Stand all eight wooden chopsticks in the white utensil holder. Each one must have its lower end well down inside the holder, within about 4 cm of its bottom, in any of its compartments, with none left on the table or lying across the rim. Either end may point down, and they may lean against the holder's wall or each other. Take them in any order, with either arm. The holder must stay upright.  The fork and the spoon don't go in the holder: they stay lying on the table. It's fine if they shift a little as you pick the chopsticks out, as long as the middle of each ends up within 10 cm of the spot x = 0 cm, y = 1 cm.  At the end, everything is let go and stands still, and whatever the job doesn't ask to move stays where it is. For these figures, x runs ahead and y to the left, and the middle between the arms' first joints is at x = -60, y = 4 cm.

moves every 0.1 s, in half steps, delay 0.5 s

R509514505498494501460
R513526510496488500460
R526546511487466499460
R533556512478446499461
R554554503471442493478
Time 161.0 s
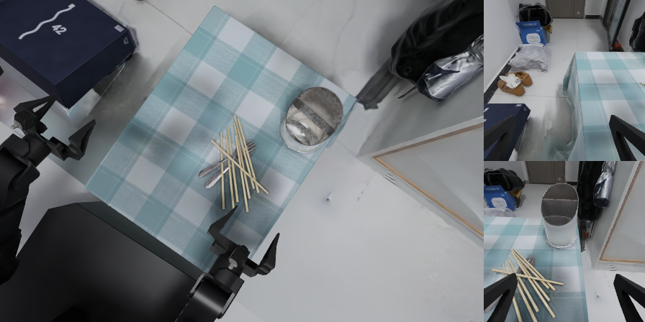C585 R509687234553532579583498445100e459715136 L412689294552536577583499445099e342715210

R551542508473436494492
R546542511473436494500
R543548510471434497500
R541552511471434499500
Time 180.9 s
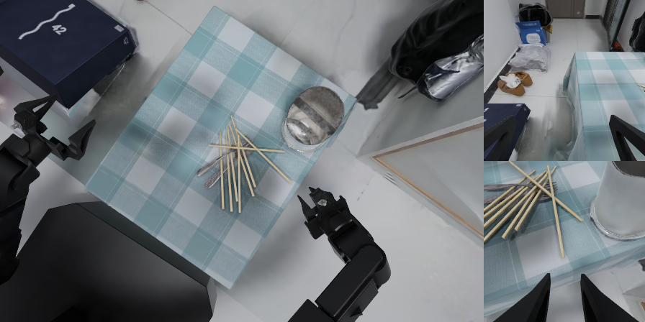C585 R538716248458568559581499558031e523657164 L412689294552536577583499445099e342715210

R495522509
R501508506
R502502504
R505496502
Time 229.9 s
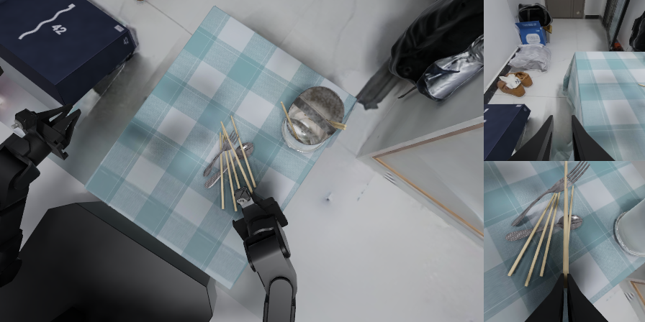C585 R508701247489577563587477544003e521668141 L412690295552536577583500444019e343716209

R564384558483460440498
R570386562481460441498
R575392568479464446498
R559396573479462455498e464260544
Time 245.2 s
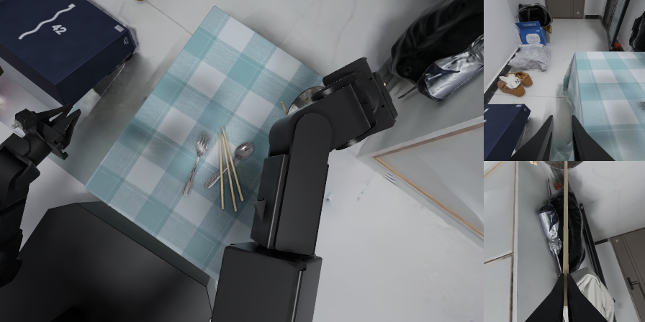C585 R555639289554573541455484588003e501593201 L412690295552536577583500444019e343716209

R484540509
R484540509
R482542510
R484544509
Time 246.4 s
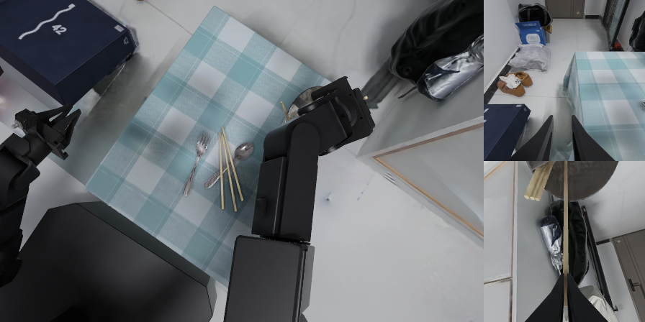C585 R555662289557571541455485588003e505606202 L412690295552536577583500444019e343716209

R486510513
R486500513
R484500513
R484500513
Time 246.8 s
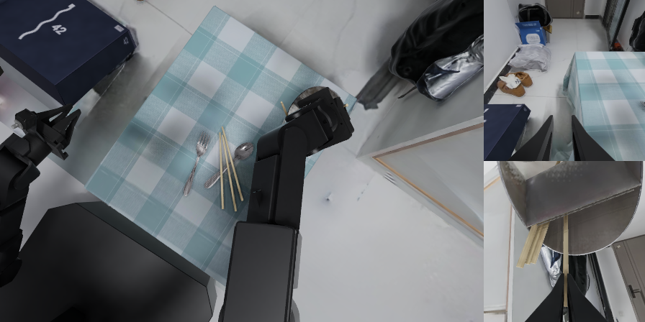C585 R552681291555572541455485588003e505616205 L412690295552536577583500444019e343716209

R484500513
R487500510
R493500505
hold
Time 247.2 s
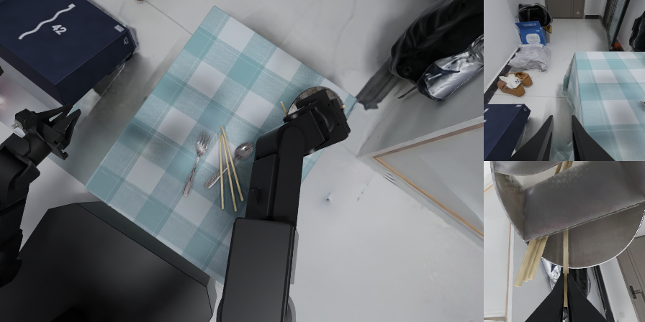C585 R552683291556572541455485588003e504619206 L412690295552536577583500444019e343716209

hold
R500500500500500500514
R500502500500500500510
R500500500500500500508
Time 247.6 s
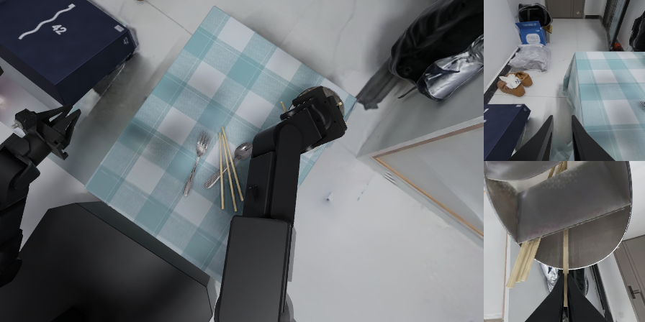C585 R550683293555573542455484588003e503619207 L412690295552536577583500444019e343716209

hold
hold
hold
R488496488505504507500
R476492475511508511500
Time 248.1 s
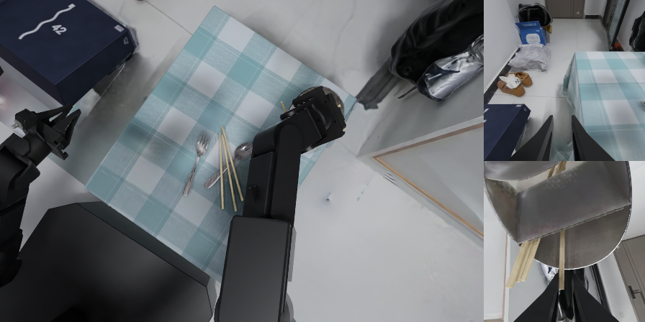C585 R550683293555573542455484588013e503619207 L412690295552536577583500444019e343716209

R447490442525516528500
R440490406538528543500
R426504392543530555500
R413518393544532562500
R411520403542532563500
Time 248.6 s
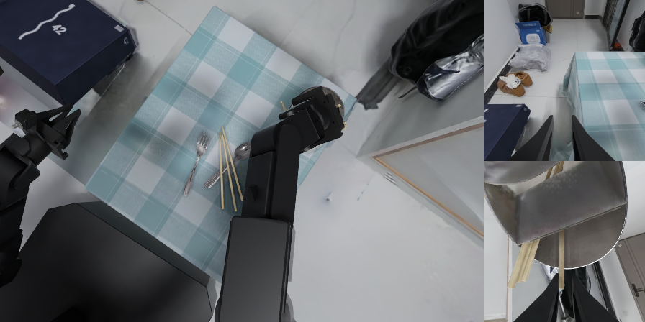C585 R548683293554573542458480588013e506620204 L412690295552536577583500444019e343716209

R423514402541534561500
R439516402537540560500
R441526397530540561500e488600366
R438536400524538561500e477590370
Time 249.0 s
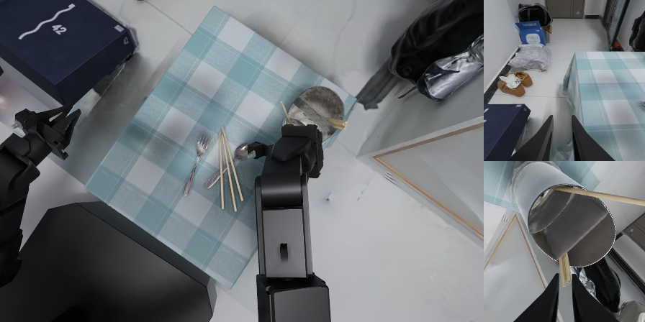C585 R537683276542576549492449586013e522630181 L412690295552536577583500444019e343716209

R432540401521536565500
R436546401517536565500
R438554400515536565500
R439574413510532563500
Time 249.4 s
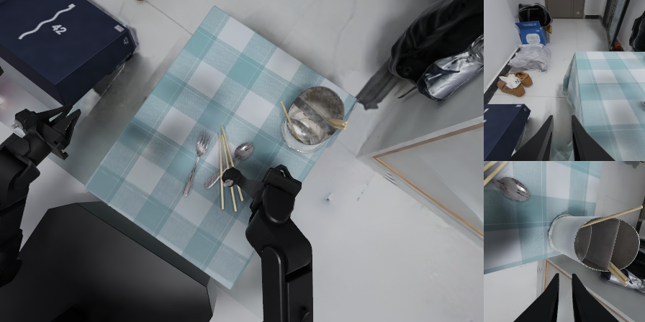C585 R521689258521576561544437564013e525654154 L412690295552536577583500444019e343716209

R444586426504528559500
R470566461501520539500
R487546486500512522500e471530482
R498514505502506510500e485520500
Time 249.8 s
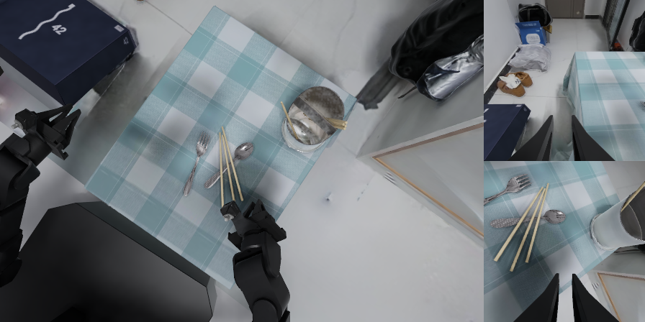C585 R508699240502572569586464536013e519670131 L412690295552536577583500444019e343716209

R503506503
R504500498
R504498498
R504498498
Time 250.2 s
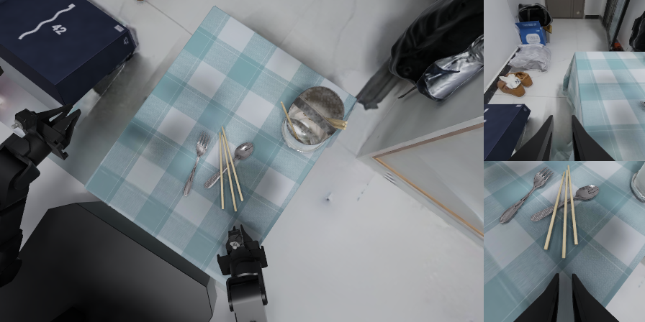C585 R499715228489569571598496519013e511677116 L412690295552536577583500444019e343716209

R504498498
R504498498
hold
hold
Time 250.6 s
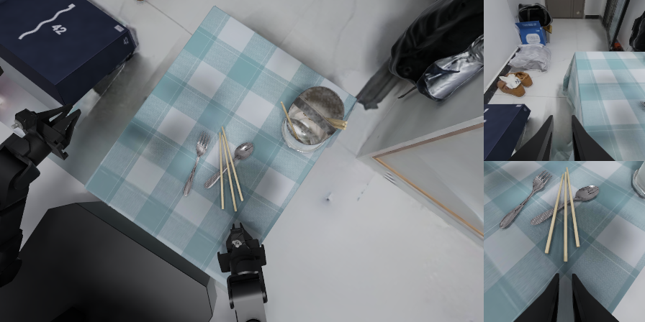C585 R498716229488568572599500516013e509680117 L412690295552536577583500444019e343716209

R498510512502500499507
R496522521502500499507
R493542535502500499505
R486552549
R491540545503500501500
R497528534
R501514517
R499502513
R498496510
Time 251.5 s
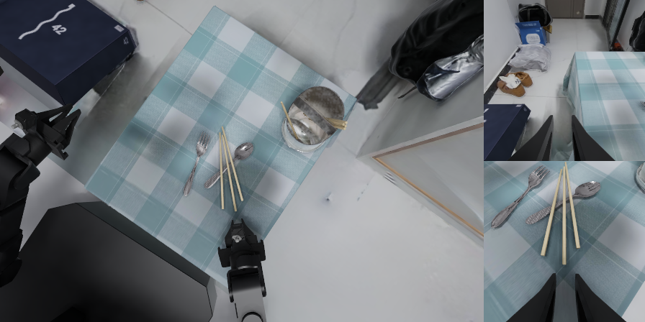C585 R498721232489568573599499516019e508683119 L412690295552536577583500444019e343716209

R498496510
R498496510
R498494510
R499496507
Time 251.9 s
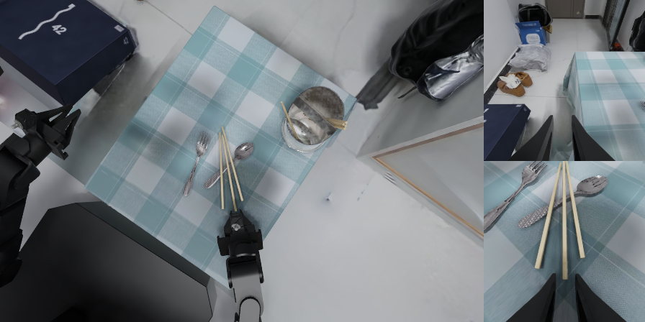C585 R497727236488567573599501515020e506687124 L412690295552536577583500444019e343716209

R500498504
hold
hold
hold
hold
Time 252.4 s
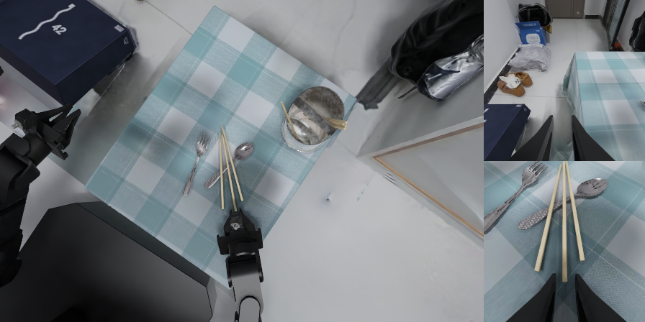C585 R497726237489567573599500515020e506687124 L412690295552536577583500444019e343716209

R496508506
R493518514
R490522517
R494520516
R500514511
R501510508
R502506504
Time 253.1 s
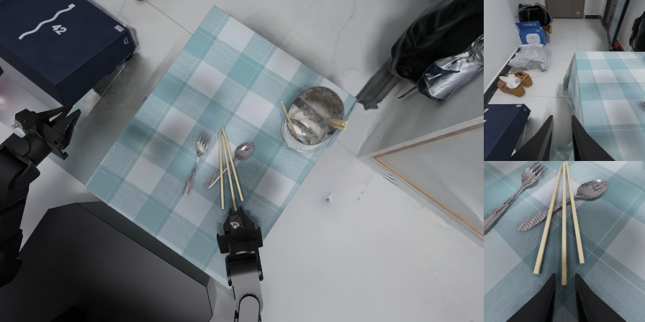C585 R497727238489567574599499516020e506687125 L412690295552536577583500444019e343716209

R501504502
R500502500500500500481
R500502500500500500481
R502504499500500500493
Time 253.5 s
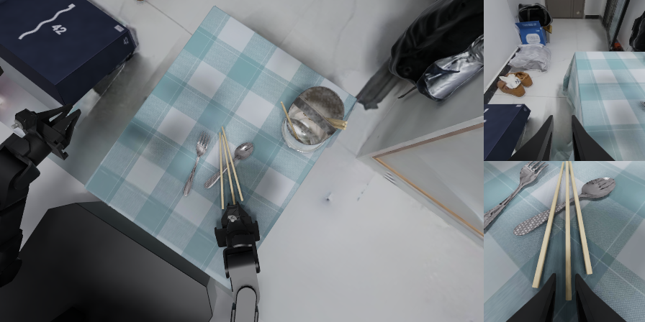C585 R496730241489567574599499516020e505689128 L412690295552536577583500444019e343716209

hold
hold
hold
R501486497
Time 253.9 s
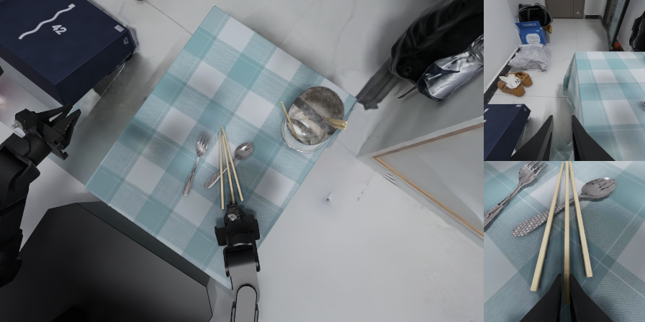C585 R496731241488567574599499516006e505689129 L412690295552536577583500444019e343716209

R499468498
R498418496501496491497
R498376494503490481497
R512330503508480462497
R525320509508474449497
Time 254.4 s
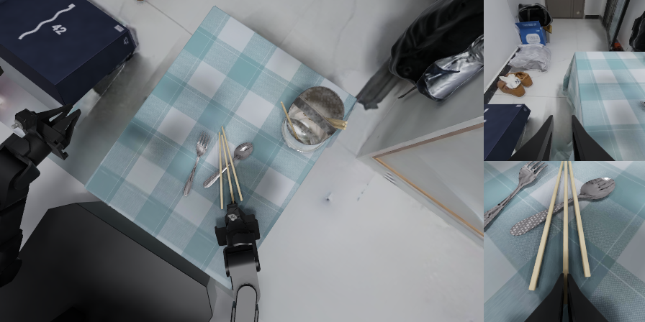C585 R496731241488567574599499516003e505689129 L412690295552536577583500444019e343716209

R534326518504468438497
R537342521498466434497e560414553
R551350533493462431497e558404569
R561356537489462429497
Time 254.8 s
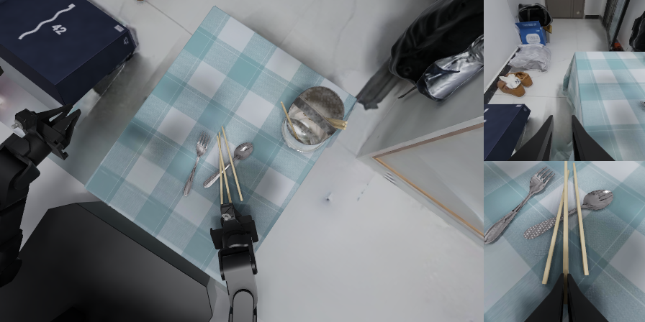C585 R495719240491571570598492520003e508685130 L412690295552536577583500444019e343716209

R579366547483466429497
R588380549476466430497
R592388558474466433497
R585394568471466436497
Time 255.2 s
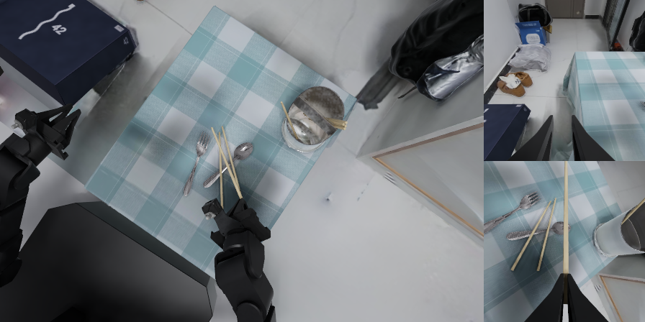C585 R502688244505573568578455543003e520670139 L412690295552536577583500444019e343716209

R586404574467466442497
R588410578463466448497e473326585
R578422586465470463497e449252565
R605414577458466442497e414238569
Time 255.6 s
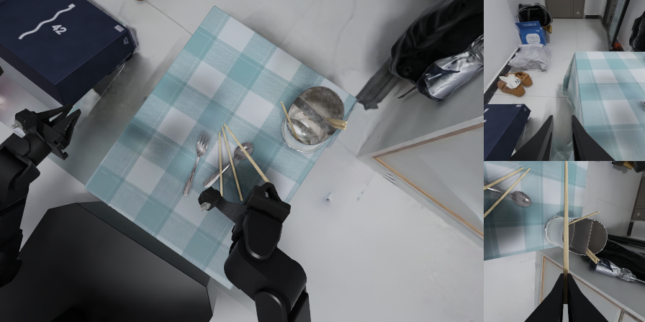C585 R516663253526575561530434568003e527646155 L412690295552536577583500444019e343716209

R634442580453472442497e388302600
R632466590449472446497e369374636
R613480567460484456497e392440620
R588486534477500471497
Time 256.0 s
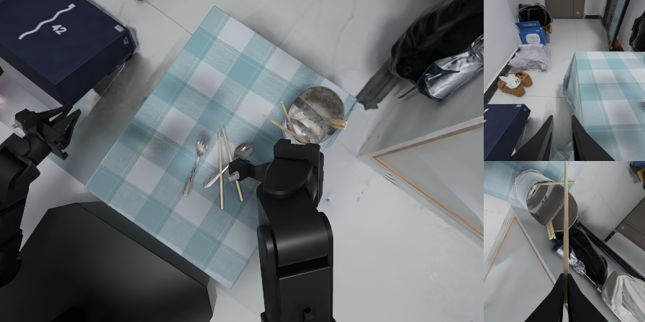C585 R531647269539575554487446583003e524622176 L412690295552536577583500444019e343716209

R547496508493504490497
R524506494
R505514496
R503516497
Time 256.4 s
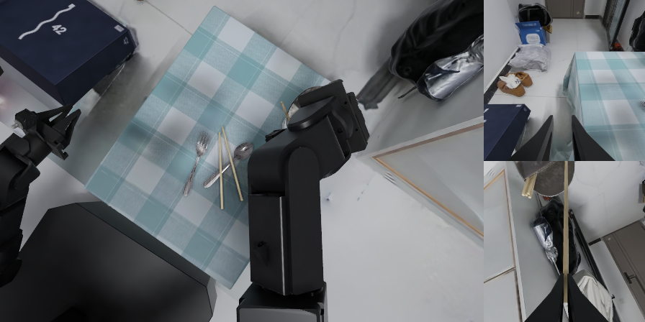C585 R546639286549573547455475586004e510593190 L412690295552536577583500444019e343716209

R502516495
R504516494
R499516498
R499516498
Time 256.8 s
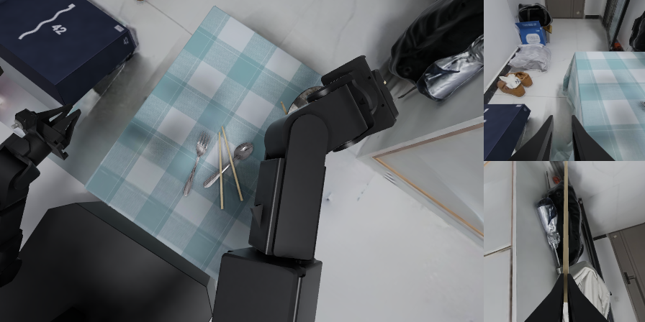C585 R554635289557570543454484587003e501591199 L412690295552536577583500444019e343716209

R499512498
R501504497
hold
R503498497
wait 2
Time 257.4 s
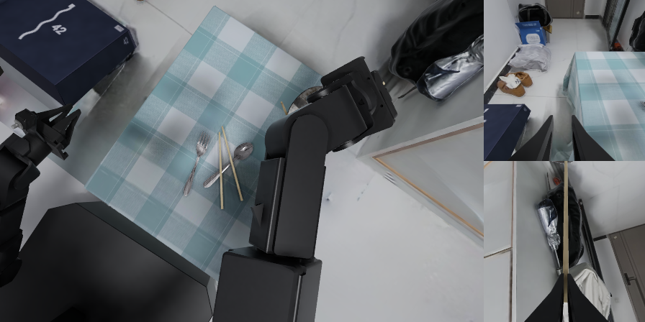C585 R554637289556571542454484587003e501591199 L412690295552536577583500444019e343716209

hold
hold
R496508502
R494518502
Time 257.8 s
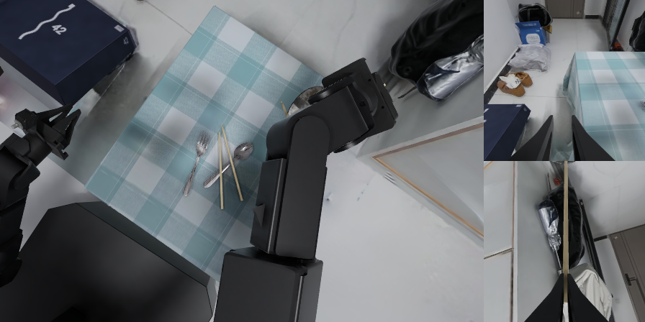C585 R555637288556571542454484588003e502591199 L412690295552536577583500444019e343716209

R491532504
R486544504
R486548504
R486546504
R491544504
R491544504
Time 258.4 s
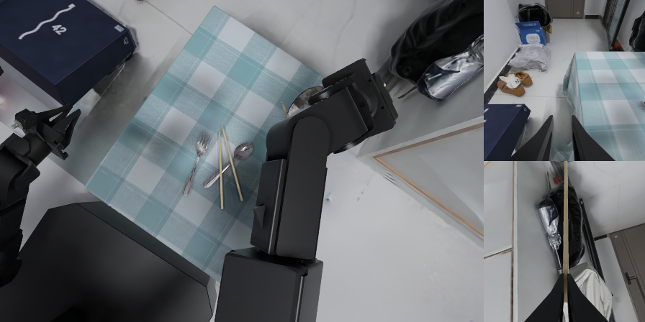C585 R555638289557570543454484588003e502592199 L412690295552536577583500444019e343716209

R491546504
R489546505
R488566507
R487582510
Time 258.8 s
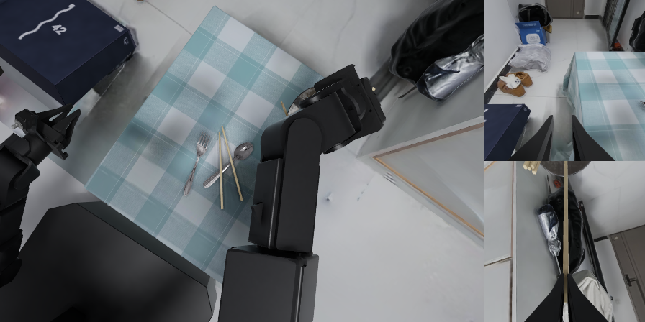C585 R553645289557571542454484587003e503596200 L412690295552536577583500444019e343716209

R481606512
R477612517
R478602516
R474590520
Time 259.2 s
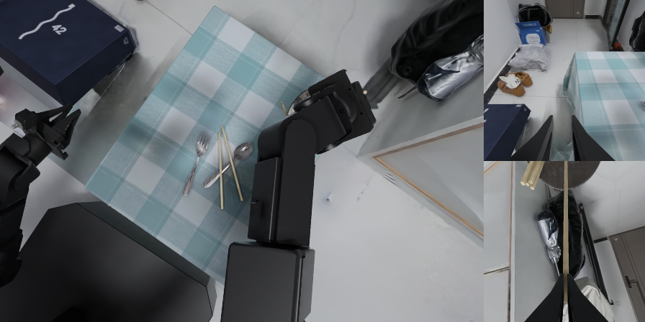C585 R553653290557570543454484587003e505600201 L412690295552536577583500444019e343716209

R478560520
R485540515
R491514510
R491502510
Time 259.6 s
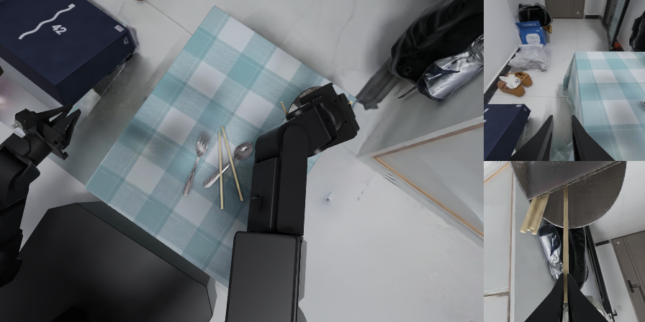C585 R552672290557571542455485588003e506611203 L412690295552536577583500444019e343716209

R489502509
R489502509
R489502509
R489502509
